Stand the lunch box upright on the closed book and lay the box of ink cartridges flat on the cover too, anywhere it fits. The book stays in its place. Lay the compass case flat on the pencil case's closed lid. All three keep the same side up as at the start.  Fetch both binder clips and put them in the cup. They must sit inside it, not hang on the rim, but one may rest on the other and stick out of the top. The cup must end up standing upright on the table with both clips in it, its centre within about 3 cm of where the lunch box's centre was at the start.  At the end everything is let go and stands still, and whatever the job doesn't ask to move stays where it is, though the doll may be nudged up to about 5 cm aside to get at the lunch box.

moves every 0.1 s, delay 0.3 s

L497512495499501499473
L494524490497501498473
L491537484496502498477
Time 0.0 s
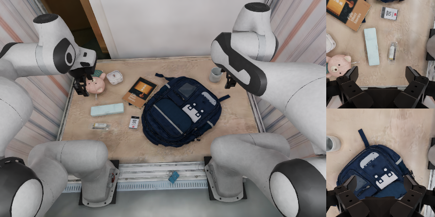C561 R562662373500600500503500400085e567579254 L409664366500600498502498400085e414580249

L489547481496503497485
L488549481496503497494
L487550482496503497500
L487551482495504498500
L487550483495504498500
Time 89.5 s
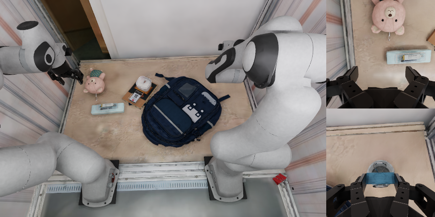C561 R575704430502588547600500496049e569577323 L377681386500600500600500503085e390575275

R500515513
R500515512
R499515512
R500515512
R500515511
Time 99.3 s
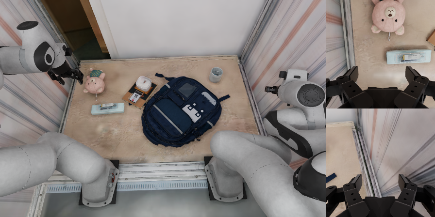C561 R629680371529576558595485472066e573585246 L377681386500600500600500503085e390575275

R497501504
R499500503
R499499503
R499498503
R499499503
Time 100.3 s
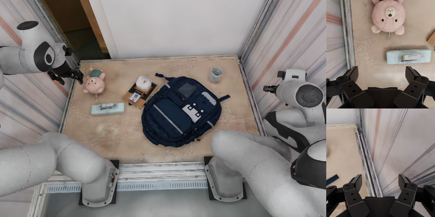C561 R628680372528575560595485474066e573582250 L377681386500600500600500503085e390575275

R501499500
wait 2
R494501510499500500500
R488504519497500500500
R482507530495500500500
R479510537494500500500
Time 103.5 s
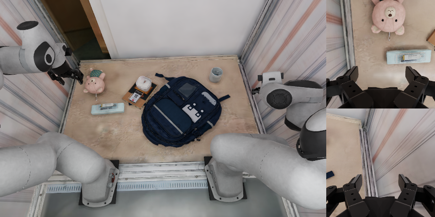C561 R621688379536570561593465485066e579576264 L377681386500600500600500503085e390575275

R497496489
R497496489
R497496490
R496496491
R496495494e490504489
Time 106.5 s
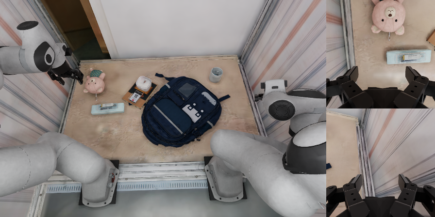C561 R622686369539568562591463483066e570578256 L377681386500600500600500503085e390575275

R499501489497500502500
R498501489498499503500
R498501490498499503500
R498500490499499503500
R498499489499499503500
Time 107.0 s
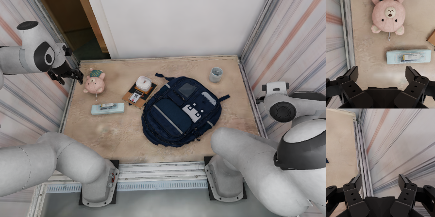C561 R623687365541569559591462482066e567578257 L377681386500600500600500503085e390575275

R497499489499499503500
R497498488499499503500
R497497491
R497497491
R497496491
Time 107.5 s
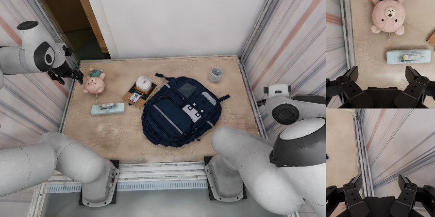C561 R624688362540571558591463482066e564578257 L377681386500600500600500503085e390575275

R496496490
R497496489
R497496488500498502500
R497496488
R497496490
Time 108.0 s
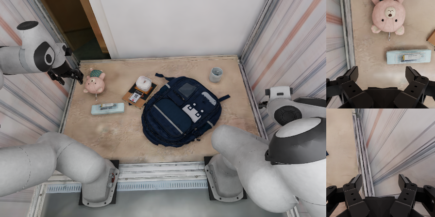C561 R624688358540572557591464482066e562578257 L377681386500600500600500503085e390575275

R497496490
R496496490500498502500
R496497489
R497497488
R497496488500499502500
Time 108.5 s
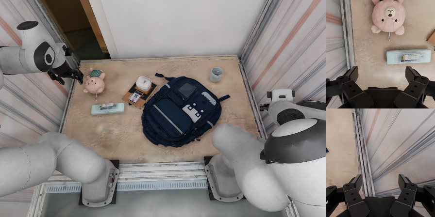C561 R625688355539573556592465482066e559578256 L377681386500600500600500503085e390575275

R497496488
R497496489
R497496489
R496496490500498501500
R496496489
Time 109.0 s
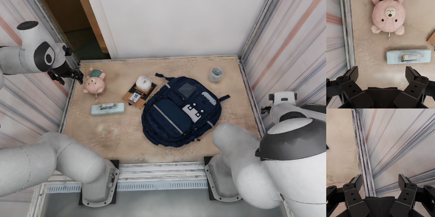C561 R625688351539574555592466481066e556579257 L377681386500600500600500503085e390575275

R497496488500498502500
R497496488
R497496489500499502500
R497496489e488501503
R497496490
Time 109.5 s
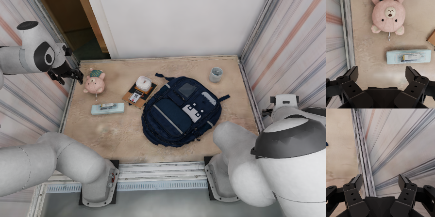C561 R625688348538575554592466481066e554579257 L377681386500600500600500503085e390575275

R497496491500499502500
R496496492
R497495492501499503500
R497496492501499503500
R497496492501499503500
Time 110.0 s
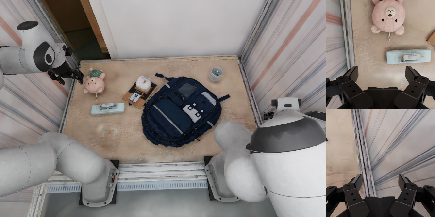C561 R626689343538576553592467481066e551579258 L377681386500600500600500503085e390575275

R497496491
R497497490
R498497489500499503500
R498497490e494499505
R498497489
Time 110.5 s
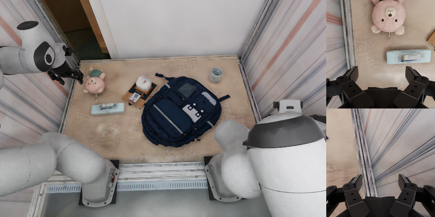C561 R626689340538577552593468480066e549579259 L377681386500600500600500503085e390575275

R498498489500499502500
R498499489
R497499489500499503500
R497500488500499503500
R497500487500499504500
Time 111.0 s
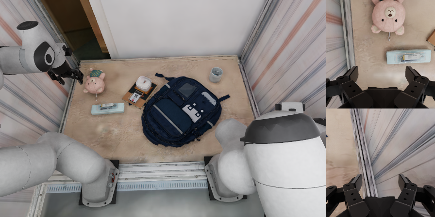C561 R626689337538577551593469479066e547579260 L377681386500600500600500503085e390575275

R497500487500499503500
R498500487500499504500
R498500487500499504500e499496509
R498500487500499504500e500496510
R499500488500499503500
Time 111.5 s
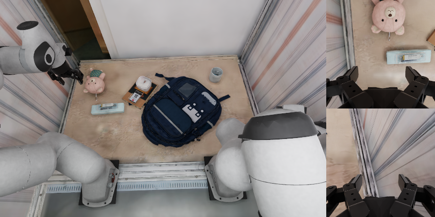C561 R626689334537578550593470478066e546579260 L377681386500600500600500503085e390575275

R499500490501500504500
R499500491501500504500
R499500491501500504500
R499500490501500504500
R499500489501500504500
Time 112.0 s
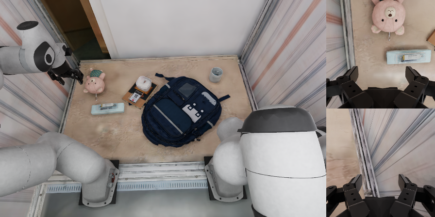C561 R626690330537579549593471477066e544579262 L377681386500600500600500503085e390575275

R499500488501500504500
R499500487501500504500
R500500487501500504500
R500500486501500504500
R500500486500499504500e507495510
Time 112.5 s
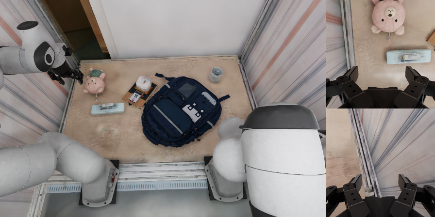C561 R626691327536580548593473475066e544578263 L377681386500600500600500503085e390575275

R500500486500499504500e507494511
R501500485500499504500
R502499487501500504500
R502498490501500503500
R502498491501500503500
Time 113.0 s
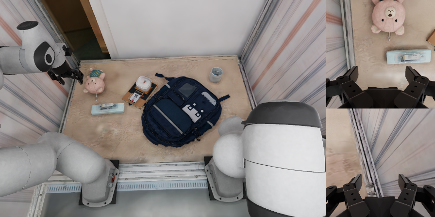C561 R626692324535581547593475474066e544578264 L377681386500600500600500503085e390575275

R502499490501500503500
R502499489502500504500
R502500488502500504500
R502500487501500504500
R502500487501500504500e511494508
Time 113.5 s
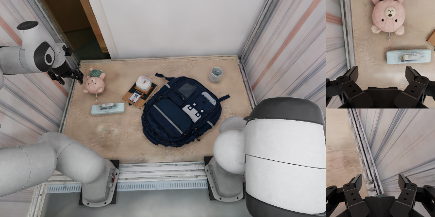C561 R626693320535582545593476472066e545577266 L377681386500600500600500503085e390575275

R501500486501500504500
R501500486501501504500
R502500487501501504500
R502500488502501504500
R503500488502500504500
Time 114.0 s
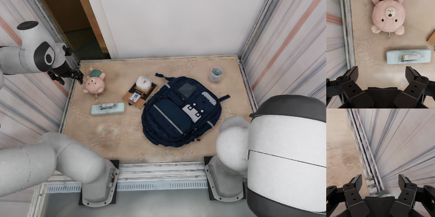C561 R627694317534583545593478470066e546577267 L377681386500600500600500503085e390575275

R502499489502500503500
R502500489502500503500
R502500489502501503500
R502500489502501504500e514495506
R502501488501501504500e515495507
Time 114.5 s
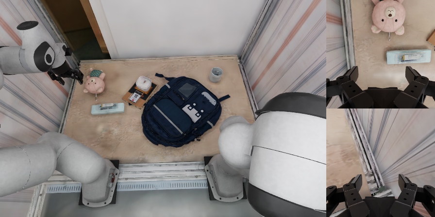C561 R627696313533584543592480467066e548576267 L377681386500600500600500503085e390575275

R502501488501501504500
R503501488502501504500
R503501488502502504500
R503501488502502504500
R503500490502501503500
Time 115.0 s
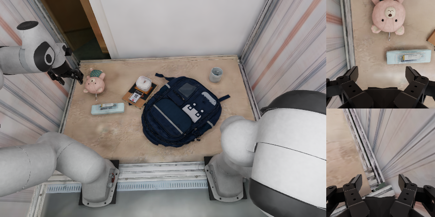C561 R627698310533585542592482465066e549575268 L377681386500600500600500503085e390575275

R503500490502501503500
R503501489503502503500
R504501489503502504500
R504501490503502504500
R504501491502502504500
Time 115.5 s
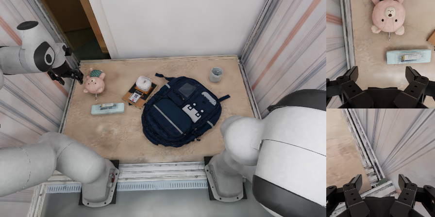C561 R627699307532586541591484462066e551575268 L377681386500600500600500503085e390575275

R504502491502501504500
R504502492502501503500
R504502491502501503500
R504502491502502503500
R505502491502502503500
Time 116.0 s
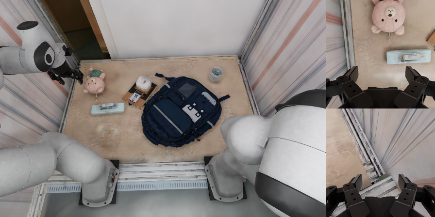C561 R627702303531586540590487458066e554574268 L377681386500600500600500503085e390575275

R505503491502502503500
R505503491502502503500
R505503492502501503500
R505503491502501503500
R505503491501502503500
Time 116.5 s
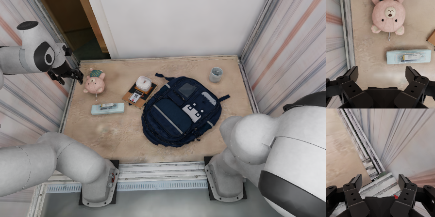C561 R627703301530587539588490454066e556574268 L377681386500600500600500503085e390575275

R505504490501502503500
R506504490501502503500
R506503491
R506503491501502502500
R505503490501502502500e514500497
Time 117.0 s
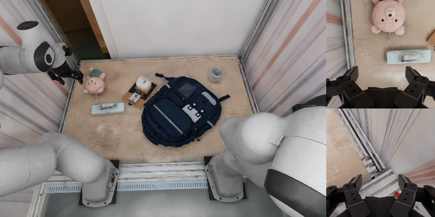C561 R626705299529587539587492452066e559574267 L377681386500600500600500503085e390575275

R505504489501502502500
R506504490501502502500
R506504489500502502500
R506505488500503502500
R507506488500503502500
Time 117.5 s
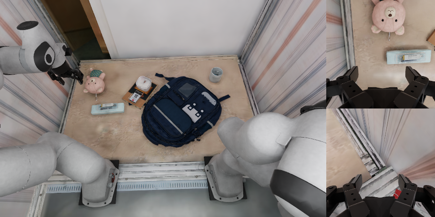C561 R626707297528587539585496448066e562574266 L377681386500600500600500503085e390575275

R507507487500503502500
R507507487499503502500e512502494
R507507487499503502500e510502494
R507506487499503502500
R506506487500504502500
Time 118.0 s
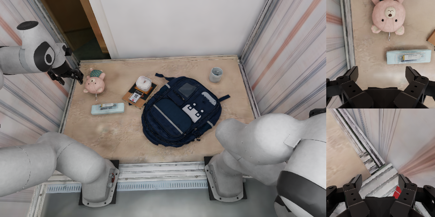C561 R626710295527588539583499445066e565575264 L377681386500600500600500503085e390575275

R505505487500504502500
R505506487500504502500
R505506487500504502500
R506506488499504502500
R506505488499504502500
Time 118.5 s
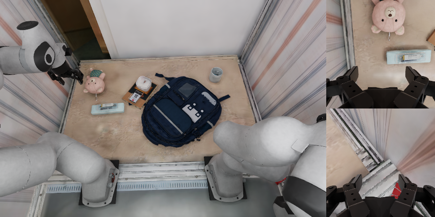C561 R627713293527588538581501442066e568576262 L377681386500600500600500503085e390575275

R506505488500504502500
R506506487500504502500e505505489
R506506487500504501500
R508506488501505501500
R508506489501505501500
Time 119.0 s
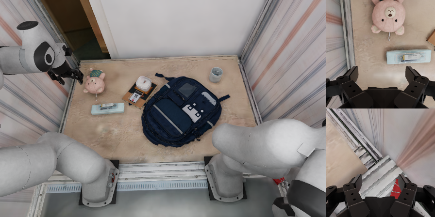C561 R626715291525589537579503438066e570577260 L377681386500600500600500503085e390575275

R508505490501504500500
R508505491501504500500
R508505490501504501500
R508506490501505501500
R508505490501504501500
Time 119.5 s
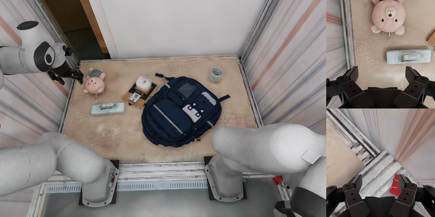C561 R626718288525590536575505435066e572578257 L377681386500600500600500503085e390575275

R508506490501504501500
R507507490501504501500
R507507489501504501500
R507506490501504500500
R507504491501503500500
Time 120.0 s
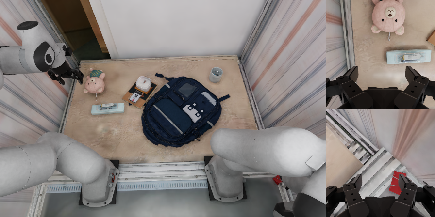C561 R626721287524591535572507431066e573579255 L377681386500600500600500503085e390575275

R507502493
R507501494
R507500494
R507500493
R507500493
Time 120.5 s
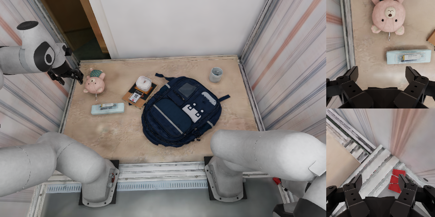C561 R626723286524591535570509429066e574581252 L377681386500600500600500503085e390575275

R506500494
R504499497
R502499499
hold
hold
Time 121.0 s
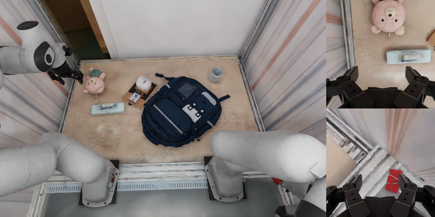C561 R628723284525591534569508428066e574581252 L377681386500600500600500503085e390575275

R499499501
R499499501
R499499501
R499499501
hold
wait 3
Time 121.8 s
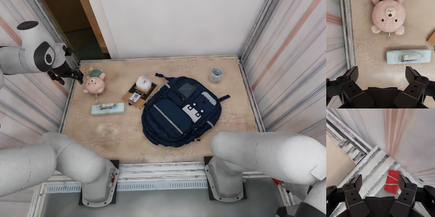C561 R628723284525590535569508428066e574582251 L377681386500600500600500503085e390575275

R500500497500500499460
R500500494499501499460
R501501491499501499460
R501501488498501498460
R501501487498501498460
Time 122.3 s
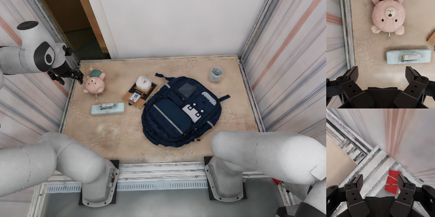C561 R628723284525590535569509429063e574582251 L377681386500600500600500503085e390575275

R502502487498501498464
R502502487498501498473
R502502487498501497482
R502502487498501497490
R502503487498501497500e494500498
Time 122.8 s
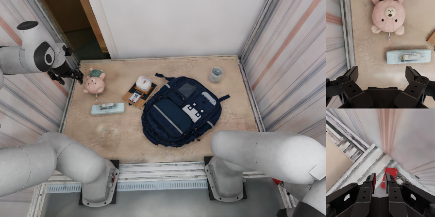C561 R629723281526591534569507428014e573582251 L377681386500600500600500503085e390575275

R503503487497500497500e495501498
R503503488497501497500
R503503489497501497499
R505503488497501497499
R505503487497501497499
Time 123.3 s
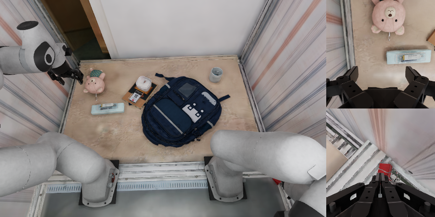C561 R629723277528591532568505427001e572582250 L377681386500600500600500503085e390575275

R506504486497501497499
R505504486497501497499
R505505487497501497499
R505505487497501496499
R504506487497501496499
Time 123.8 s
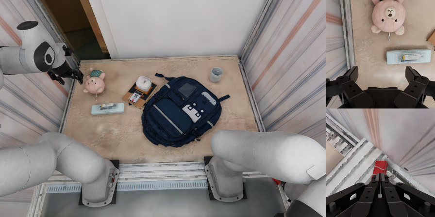C561 R629723274529591530567504426001e572582250 L377681386500600500600500503085e390575275

R504506487497501496499
R504508488497501497499e491505491
R504509488497501497499
R504509490497501497499
R505510493498501497499
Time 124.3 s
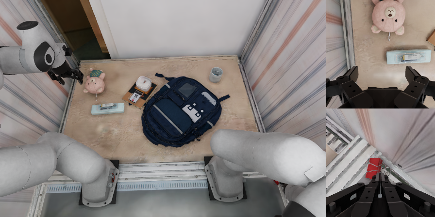C561 R630724270531591528566501425001e570583248 L377681386500600500600500503085e390575275

R506511496498500498499
R505512497
R505513497
R506514498
R505514498
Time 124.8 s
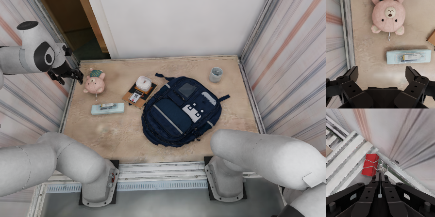C561 R630726268532591527566499425001e569584246 L377681386500600500600500503085e390575275

R505514498
R504514498
R504514498
R503512498
R503509497
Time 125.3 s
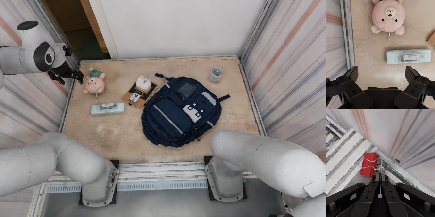C561 R630729268532591527565499424001e569587242 L377681386500600500600500503085e390575275

R503507497
R503506497
R502505497498499499499
R502505497497499499499
R502504497
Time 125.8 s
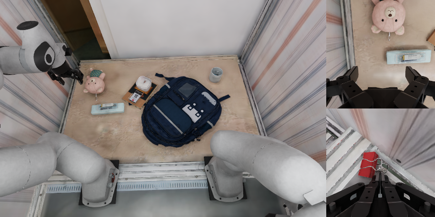C561 R631732268533591527565499424001e569589239 L377681386500600500600500503085e390575275

R501503499
hold
hold
hold
hold
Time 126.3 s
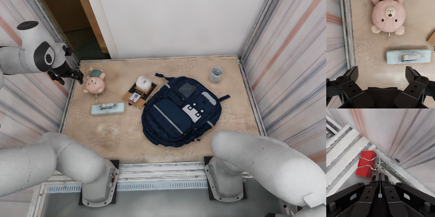C561 R631733268533591525566497425001e569590238 L377681386500600500600500503085e390575275

hold
hold
hold
R498499503
R497499507
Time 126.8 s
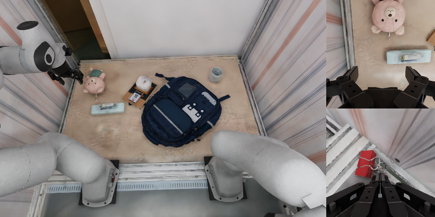C561 R631733267533591525566497425001e568590238 L377681386500600500600500503085e390575275

R497499507
R496499508
R495499509500500501499
R495499508
R493499508500499502499
